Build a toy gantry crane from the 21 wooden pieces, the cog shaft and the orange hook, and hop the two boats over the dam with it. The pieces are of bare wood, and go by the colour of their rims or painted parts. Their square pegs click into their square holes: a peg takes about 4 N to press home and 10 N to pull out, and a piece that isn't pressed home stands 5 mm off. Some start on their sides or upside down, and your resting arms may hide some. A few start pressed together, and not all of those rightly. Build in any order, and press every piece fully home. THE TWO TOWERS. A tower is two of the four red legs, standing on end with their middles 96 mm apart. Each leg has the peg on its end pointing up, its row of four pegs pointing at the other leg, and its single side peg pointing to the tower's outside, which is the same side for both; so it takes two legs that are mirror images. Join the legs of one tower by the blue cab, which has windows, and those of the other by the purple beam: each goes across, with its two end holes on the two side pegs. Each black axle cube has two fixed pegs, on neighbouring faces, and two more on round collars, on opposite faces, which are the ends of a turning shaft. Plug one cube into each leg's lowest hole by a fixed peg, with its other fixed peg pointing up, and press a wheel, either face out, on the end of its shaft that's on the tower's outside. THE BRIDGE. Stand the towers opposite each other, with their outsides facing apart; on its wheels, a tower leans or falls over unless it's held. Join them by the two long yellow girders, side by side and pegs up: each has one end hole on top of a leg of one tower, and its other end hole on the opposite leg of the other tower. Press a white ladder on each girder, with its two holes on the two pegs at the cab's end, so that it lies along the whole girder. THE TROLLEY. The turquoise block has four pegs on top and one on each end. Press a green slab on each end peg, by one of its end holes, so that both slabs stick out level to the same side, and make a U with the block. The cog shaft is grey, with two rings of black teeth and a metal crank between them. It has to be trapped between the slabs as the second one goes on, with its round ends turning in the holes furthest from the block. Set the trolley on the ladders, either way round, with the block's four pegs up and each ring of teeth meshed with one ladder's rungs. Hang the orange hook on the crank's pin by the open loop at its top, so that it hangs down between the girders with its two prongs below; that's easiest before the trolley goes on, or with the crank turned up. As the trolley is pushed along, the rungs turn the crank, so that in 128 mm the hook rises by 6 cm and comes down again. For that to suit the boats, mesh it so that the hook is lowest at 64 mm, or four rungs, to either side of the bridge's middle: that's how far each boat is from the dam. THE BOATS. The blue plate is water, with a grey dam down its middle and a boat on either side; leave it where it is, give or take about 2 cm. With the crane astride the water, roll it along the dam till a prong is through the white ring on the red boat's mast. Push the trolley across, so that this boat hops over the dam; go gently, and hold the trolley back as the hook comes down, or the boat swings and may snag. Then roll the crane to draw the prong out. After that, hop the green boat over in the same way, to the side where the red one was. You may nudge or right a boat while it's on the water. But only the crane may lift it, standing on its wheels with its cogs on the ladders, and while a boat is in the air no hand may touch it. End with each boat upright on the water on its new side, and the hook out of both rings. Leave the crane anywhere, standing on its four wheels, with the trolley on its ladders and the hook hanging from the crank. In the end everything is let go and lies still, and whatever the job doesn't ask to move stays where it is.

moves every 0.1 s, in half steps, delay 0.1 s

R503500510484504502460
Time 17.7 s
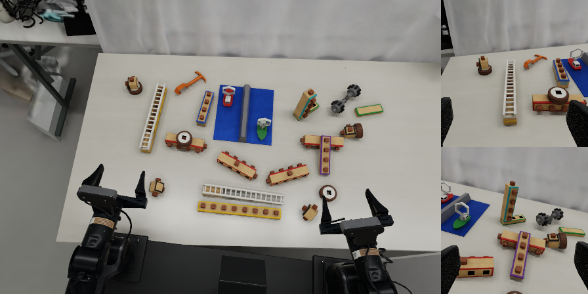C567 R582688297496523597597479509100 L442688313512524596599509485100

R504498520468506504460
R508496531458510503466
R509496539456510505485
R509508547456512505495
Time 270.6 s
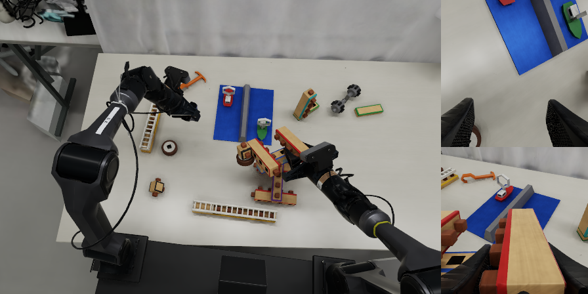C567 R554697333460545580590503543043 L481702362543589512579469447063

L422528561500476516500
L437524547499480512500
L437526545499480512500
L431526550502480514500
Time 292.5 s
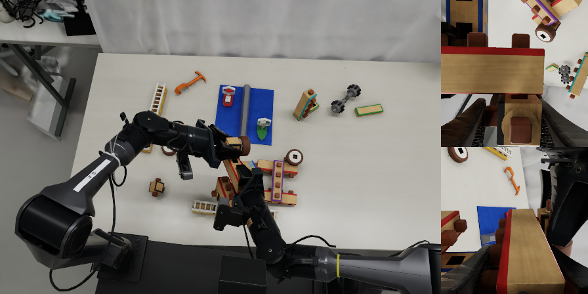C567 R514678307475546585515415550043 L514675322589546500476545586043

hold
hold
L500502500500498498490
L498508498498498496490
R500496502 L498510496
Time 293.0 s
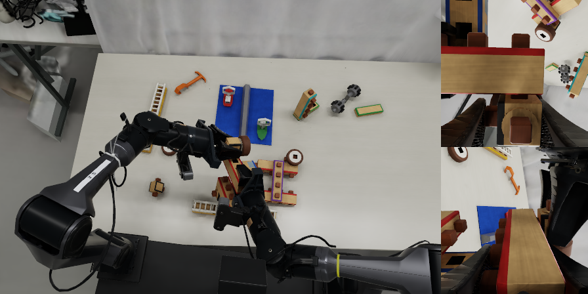C567 R515678307475546585514415550043 L514675322589545501476545586043

R500492504502500502490 L497512494496500500490
R498488504504502504490 L497514492
R499484506504502504490 L497516492494502505490
R501484506 L497516492494502505490
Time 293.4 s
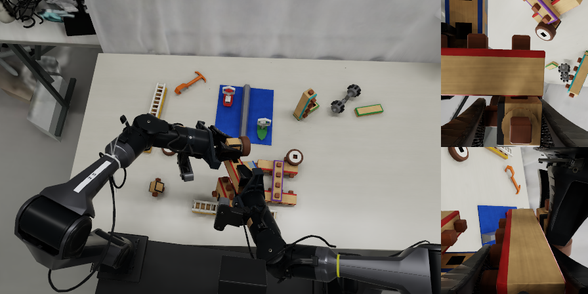C567 R515678307475546585515415550043 L514675322590545502476545586043

R501486506 L497514492
R501486506 L497514492
R501486506 L497514492
R501486506 L497514492
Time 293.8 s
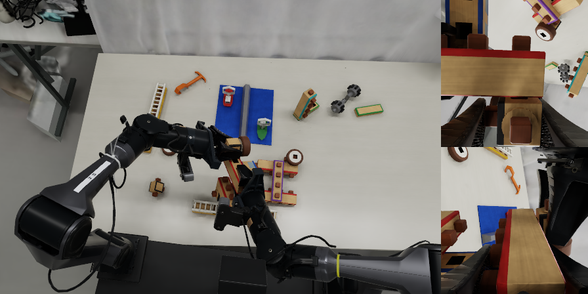C567 R515678307475546585515415550043 L514676322590545502476546586043

R501486506 L497514492
R500486504 L497512492
R500488504 L497510494
R500488504 L499510494
R500488504 L499508494
R500490504 L499508494
R500490504 L499508494
R500490504 L500508496
R500490504 L500508496
R500492504 L500508496
R500492502 L500506496
R500492502 L500506496
R500492502 L500508496
R500494502 L500508496
R500494502 L500508496
R500494502 L500508496
R500494502 L500508496
R500496502 L499508494
R500496502 L497508494
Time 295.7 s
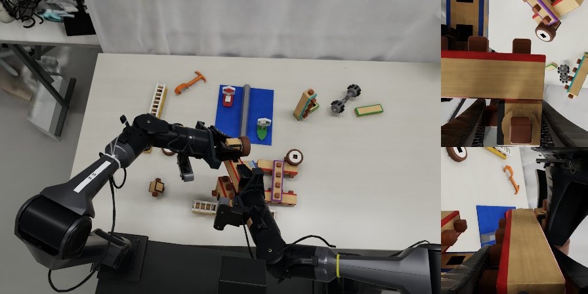C567 R515678307476546586515415550043 L514676322589545502475546585043

L497510494
L499510494
L499510494
R500498500 L500504496500502500490
R500500500 L502498498
R500502500 L502498498
hold
R498504498 L500502496
R498506498 L500504496498502500514
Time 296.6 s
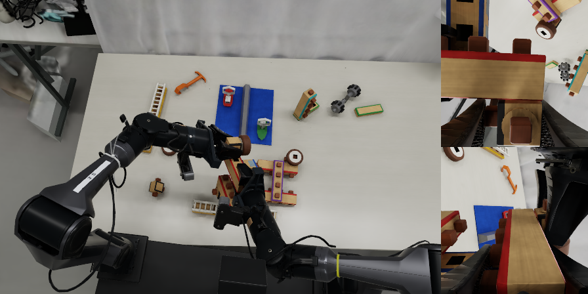C567 R515677308476544586515414549043 L515675323590544502476545586043

R498506498 L500504496498502500509
R498506498 L500504496498502500507
R497514494496496496490 L504500496
R499514494497496494490 L502502496
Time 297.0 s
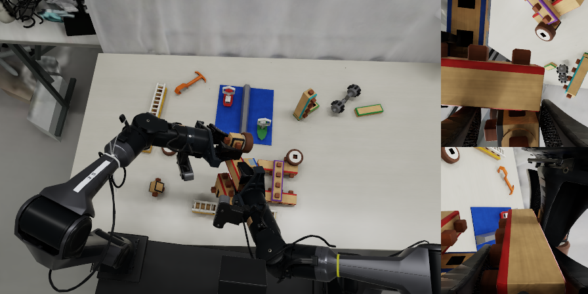C567 R515676308476543587518414547043 L514675323589545502475548584052

R497512494497496494490 L502500496
R497512494497496494490 L504500496
R500512496 L502502496
R500510496 L502502496
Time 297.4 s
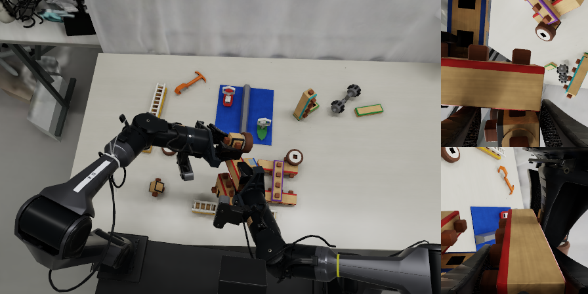C567 R515676308476543587516413547043 L514675323589545502475547585052

R498510496 L502500496
R498508496
R500506498
R500506498
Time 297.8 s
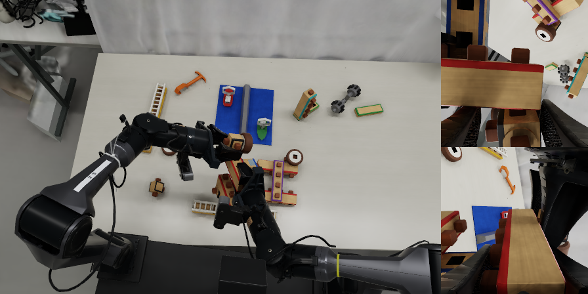C567 R515676308476544587515414548043 L514676322589545501476546585052

R500504498
L502496500
L502496500
L502496500
L502496500
L502496500
L504492502500502504500
L504490504499504508500
L507486505499506512500
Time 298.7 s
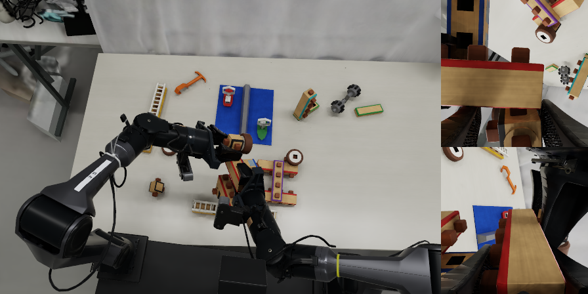C567 R515677308476544586515414548043 L514676322588547499477545586052

L507484507499504512500
L507480509499504512500
L508478513499502510500
L506480513
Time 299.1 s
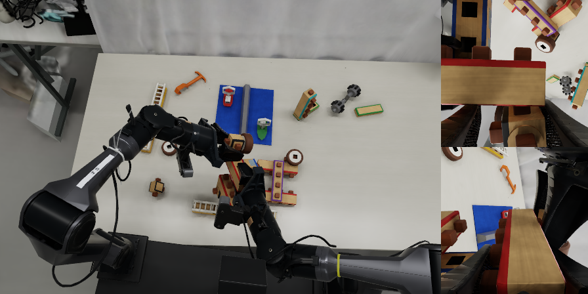C567 R515676308476544587515414548043 L515676322584554494477544587052

R496502498 L505480511
R496502498 L505480511502494496460
R496502498 L506480513502494496460
R496502498 L505480511501496494460
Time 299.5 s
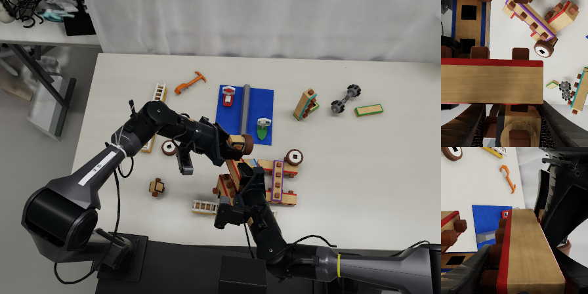C567 R515676308476544587515414548043 L515676322582557493477544587043

R496502498 L505478511501496494460
R498502498 L505480509501496494460
R496504498 L505482509502496496490
R496506498 L503486508502496496490
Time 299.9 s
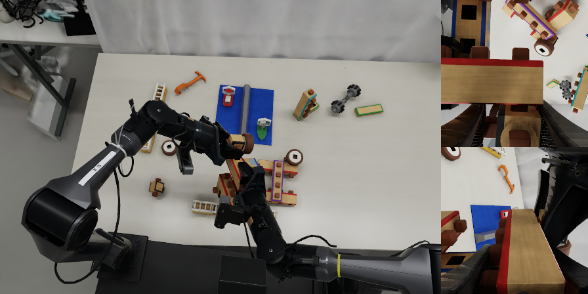C567 R515676308477543587515413547043 L515675322582557493477543587043

R496506496 L503488508500496496490
R496506496 L503490506
R496506496 L503490506
R496506496 L503492506
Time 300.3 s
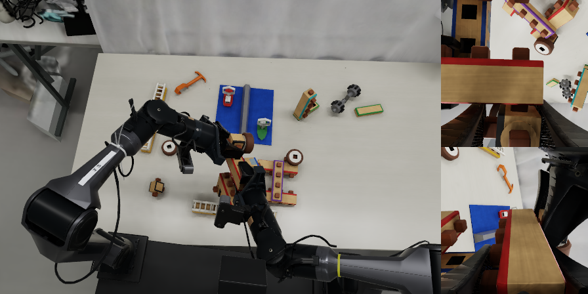C567 R515675309477543587516413547043 L515675322582557493477543587043

R496506496 L502492504
R498506496 L500494504
R498506496 L500494504
R498506498 L500494504
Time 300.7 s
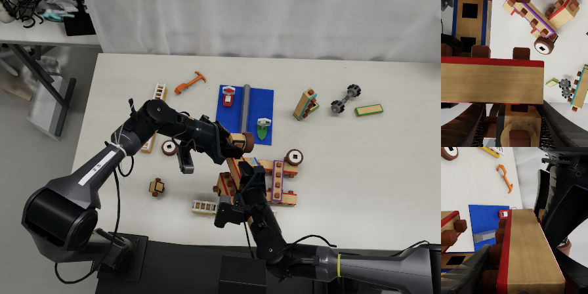C567 R515675309477543587516413547043 L515674322582556494477544587043

R500506498 L500496504
R500506498 L500496502
R498506498 L500496502
R500506498
R500506498
R500506498
R500504498
R500504498 L500498502502498496490
R500504498 L500498502503494490490
R500504498 L498498500502494486490
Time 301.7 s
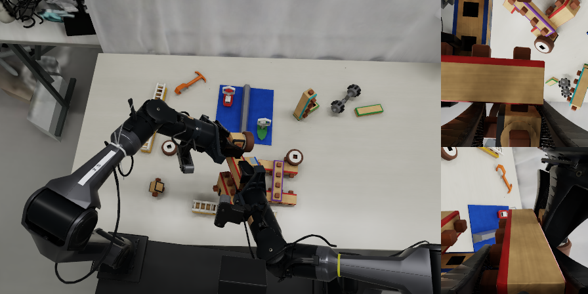C567 R516675309477543588516413546043 L515674323584554494476545586043

R498504498 L496500498502492486490
R498500498500500502490 L496502496501496492490
R500496500 L498506496
R500492502500502504490 L497510494498500500490
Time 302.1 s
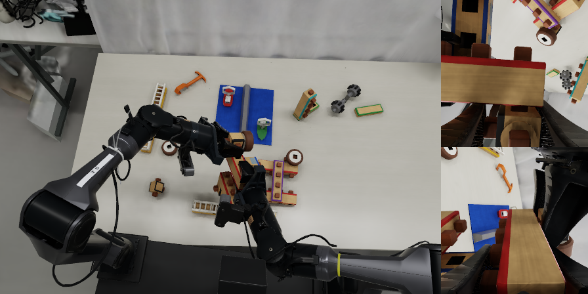C567 R516675309477543587516413547043 L515674323587549497477546586043

R500488502502502504490 L497512492
R500488502 L497512492
R500490502 L497512492
R500488502 L495512493
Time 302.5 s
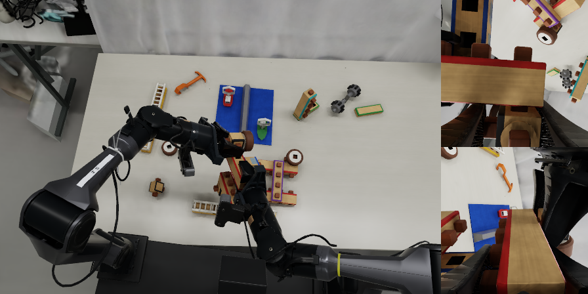C567 R516675309477543587516413547043 L516674323587549497477546586043

R500488502 L495510493
R500488502 L497510492
R500488502 L497508494
R500488504 L497508494
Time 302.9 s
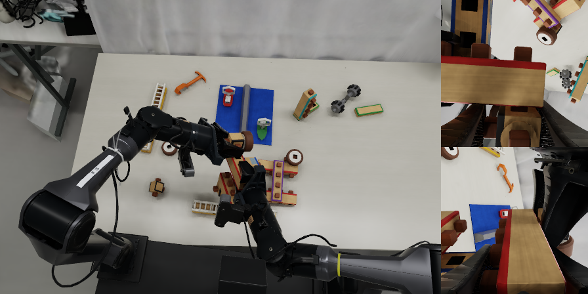C567 R516676309477543587516413547043 L515675323587549497477546586043

R500490504 L497508494
R500490504 L497508494
R500490504 L500506496
R500492504 L500506496
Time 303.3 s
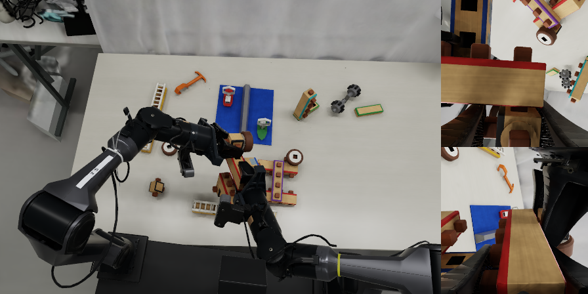C567 R515676309477543587517414548043 L515675323587549498477546586043

R500492502 L500506496
R500492502 L500506496
R500492502 L500506496
R500492502 L500504496
R500494502 L500504496
R500494502 L500504496
R500494502 L500504498
R500494502 L500504498
R500494502 L500504498
R500494502 L500504498
R500496502 L500504498
R500496502 L500504498
R500496502
R500496502
R500496502
hold
hold
L500502498498500502514
L500502498498500502510
L500502498498500502508
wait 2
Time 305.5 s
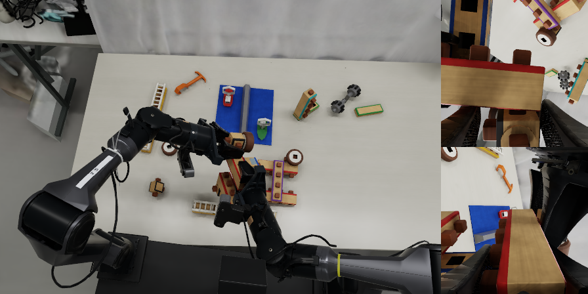C567 R515675309477543587517413547043 L515675323587549498475548584052

hold
hold
hold
L502498500
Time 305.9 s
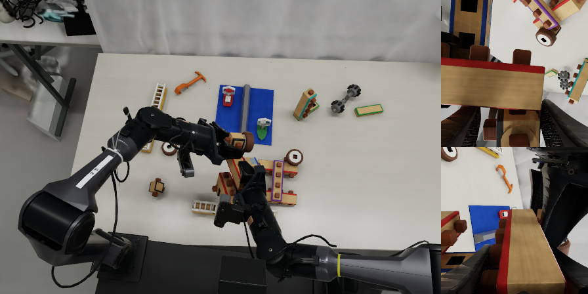C567 R515675309477543587517413547043 L515675323587549498475547585052

L502494502
L502490504
L505488506
L505486507
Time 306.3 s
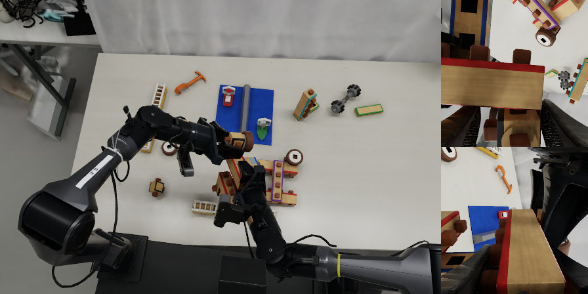C567 R515675309477542588517413547043 L515674323587550497476546585052

L505484509
R502504498 L507482511
R502506498 L508480515
R502506496 L506478517
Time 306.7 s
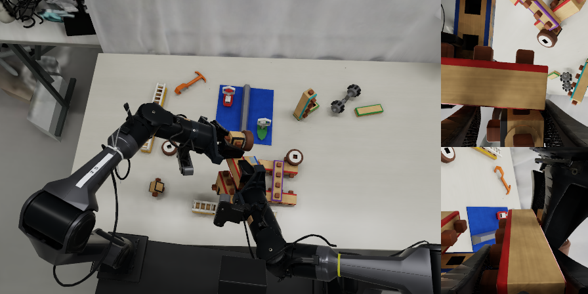C567 R515674309477542588517413546043 L515673323586551495477546586052

R500506496 L506478517500496496500
R500506498 L506476519501494494500
R502506498 L506474521501494494500
R502506498 L506474521501494494500
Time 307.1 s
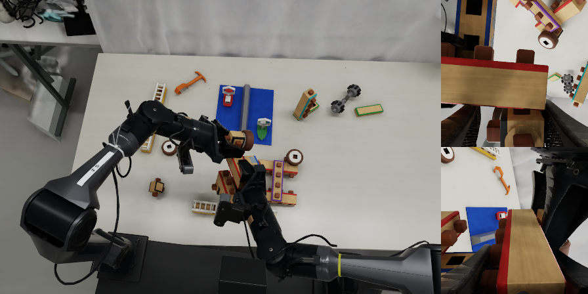C567 R515674309477542588518413546043 L515673323585552494478547586052

R502506498 L506476521501492494500
R502506498 L504478522501492494500
R502506498 L504480522501492494500
R504506500 L503478524503490494500
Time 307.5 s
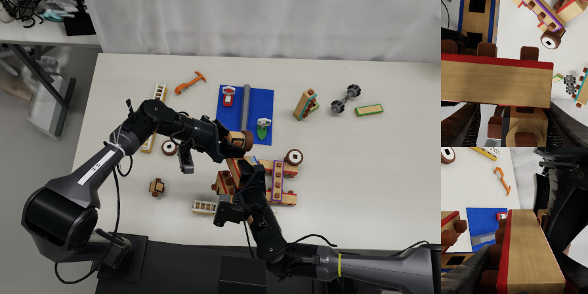C567 R515674309476542588517413546043 L516673322585552492479547586053

R504506500 L503478524503490494500
R504506500 L501480522503492494500
R504504500 L500482520503492494500
R504504502 L498488518504492496500
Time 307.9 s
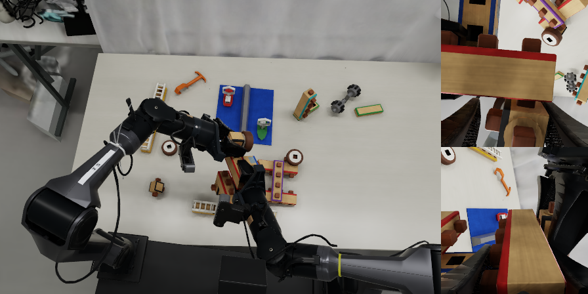C567 R515674309476542588517413546043 L517671323586550493479548585053

R504504502 L498494514502494498500
R504504500 L497496510
R504504500 L497500506
R504504502 L496502504
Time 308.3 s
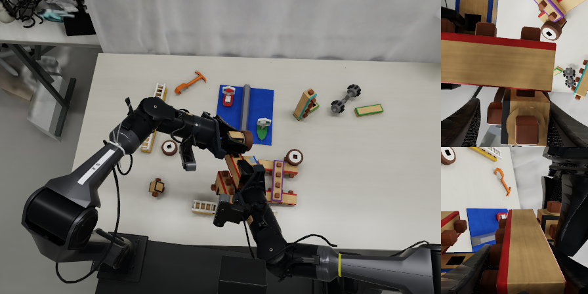C567 R515674309476542588517413546043 L517670324587549495478547585053

R504504502 L496502502
R502502500
R502502500
hold
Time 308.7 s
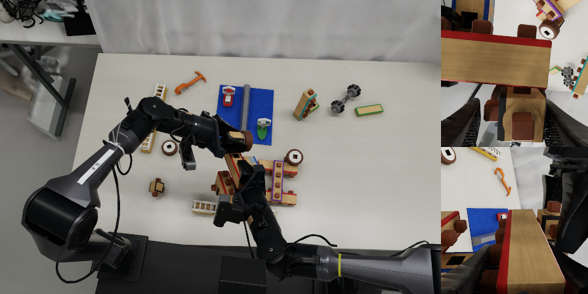C567 R515674309476542587517413546043 L517670325587549496477547585053

hold
hold
L500500498500500502460
L500500498500500502460
L500500498500502500460
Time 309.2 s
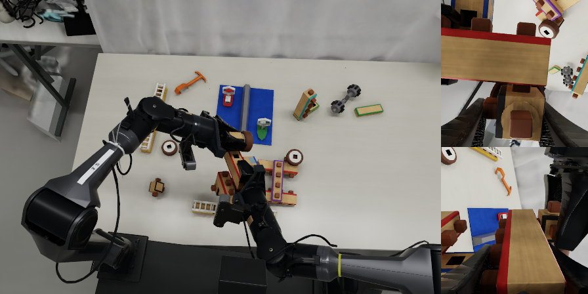C567 R515674309476542587517413547043 L517670325587549496477547585043

L500500498500502500460
L500500498502502500460
hold
hold
hold
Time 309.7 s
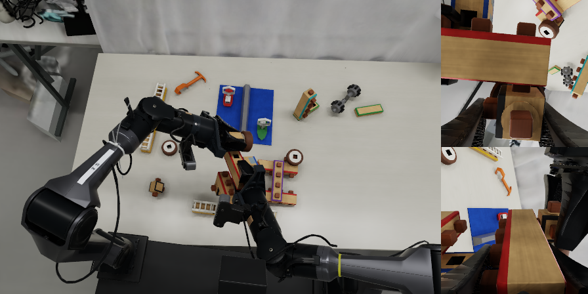C567 R515674309476542587517413547043 L517670325587549496477547585043

hold
L500502498502498498490
L498502498504496496490
L498502498503494492490
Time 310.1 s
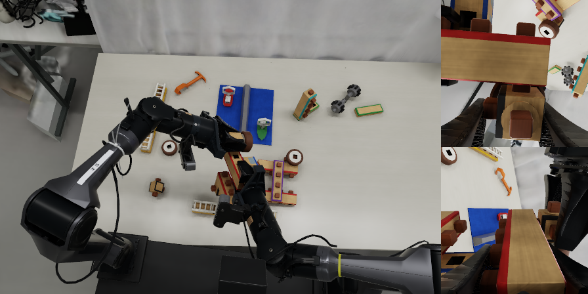C567 R514674309476542587517413547043 L516670324587549497477546586043

L498500500503494490490
R502494504502502502490 L498506498499496494490
R503488506502502504490 L500514496496498498490
R505482507505504506490 L499518494494500503490
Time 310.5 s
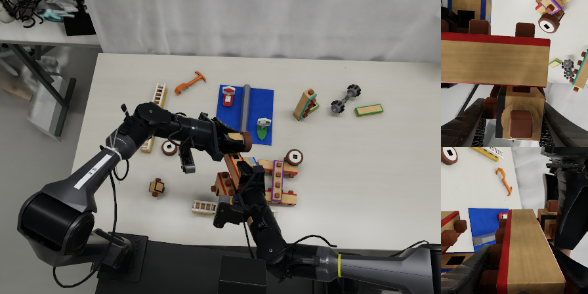C567 R514674309476542587517413547043 L516670324589546499478545587043

R505478509507504507490 L499522492492500503490
R505478509507504505490 L499522492492500503490
R505474511507504505490 L499528490491502505490
R508468513509504507490 L499532490491502505490
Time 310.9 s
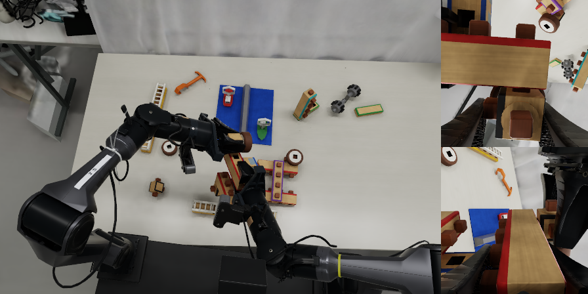C567 R515675309476542587519414547043 L516670324589545500477546586043

R508468513509504507490 L499532490491502505490
R507468511509504505490 L497530490489502505490
R507468511509504505490 L497528492486500504490
R508468513509504505490 L499528492489502507490
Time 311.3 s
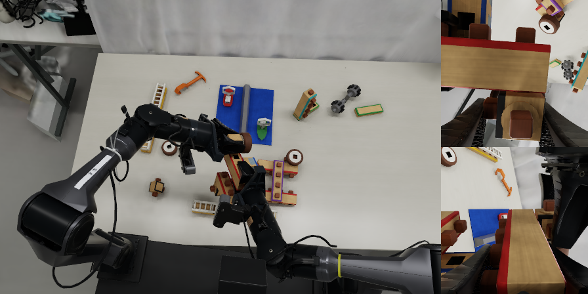C567 R515674309475542587519414547043 L516671324589545500477546586043

R508468513509504505490 L501528490489504511490
R507468511509504505490 L499528490495504509490
R505472511507504505490 L499524492501504506490
R505474509506504503490 L499524492498502502490
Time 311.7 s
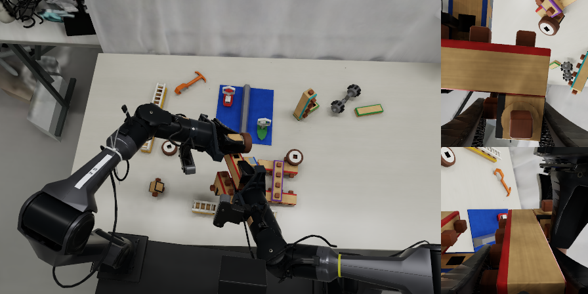C567 R515674309476541588519413546043 L516671324589546499477546586043

R505476509506502503490 L497524492496500498490
R505478507505502506490 L497526490492500503490
R503480506505502506490 L497530490491502509490
R500484504503502506490 L495532489489502511490
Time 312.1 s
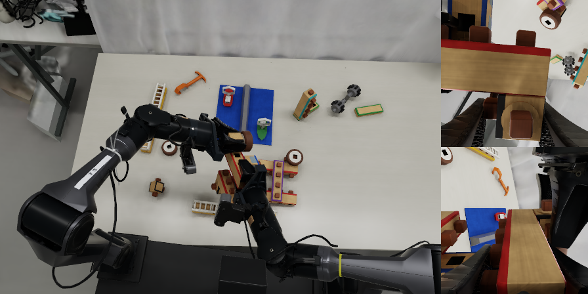C567 R515673309476540588518413545043 L516669325590543501478545586043

R500486504503502506490 L495532489489502509490
R500488502 L494536487489504509490
R500490502 L494536487489504509490
R500492502 L494538487489504509490
R500492502 L494538487489504509490
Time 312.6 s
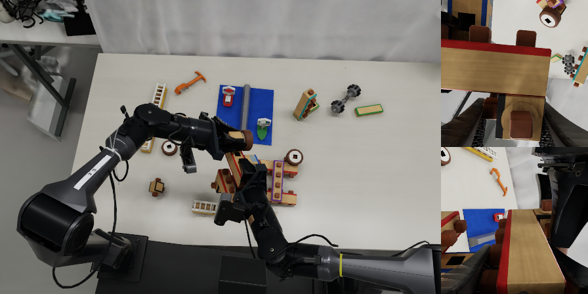C567 R515673310476540588519413545043 L517669325590543501478545586043

R500494502 L494538487489504509490
R500494502 L494538487489504509490
R500494500 L494540485489504509490
R500496500 L494540485489504509490
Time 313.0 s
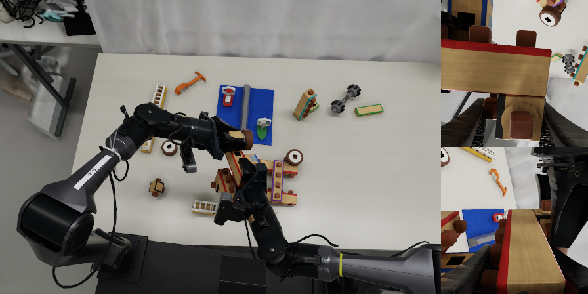C567 R515672310476540589520413544043 L517668325590543501478545586043

L494540485489504511490
L494542485489504511490
L494542485489504509490
L494542485487504512490
L500500500500500500490
hold
L500508498
R498510496 L498520496494502505490
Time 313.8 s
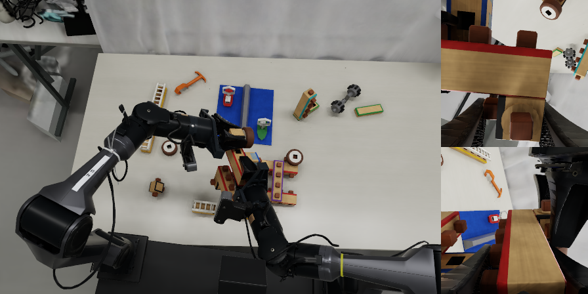C567 R515670310476537590521412542043 L517666326591541503478543587043

R498514496 L497524494494502505490
R498514496 L497524494494502505490
R497518494494498497490 L497520494494502505490
R495522491494496497490 L497518494496502502490
R495520491494496497490 L497516494
R495520491494496497490 L497518494496502502521
R495520493494496497490 L497516492496502502521
R497520492495496494490 L497516494496502502517
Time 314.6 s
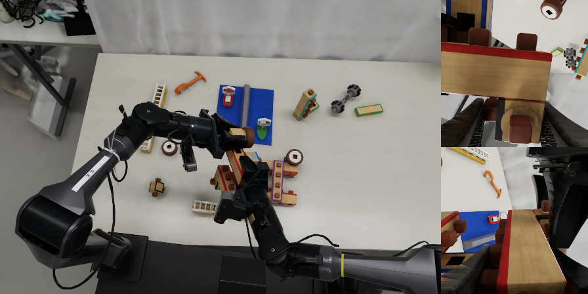C567 R515669310476536590524412542043 L517666325591541503478544587053

R493534491494494487490 L500508496
R493532491494494487490 L500508496
R493530493495494489490 L500508496
R493528493495496491490 L502506496
